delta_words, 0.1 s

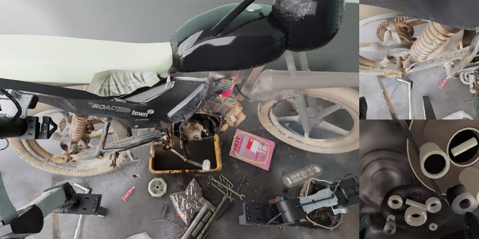R 842 1281 190, -2 100 -1, -91 -2 -41, 87. L -442 619 311, 3 88 48, 100 -1 -6, 98. Camera 1325, 2 88 48, 100 -2 0

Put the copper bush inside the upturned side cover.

R right 1 up 9 away 1 tipaway 1 open 1 L right 0
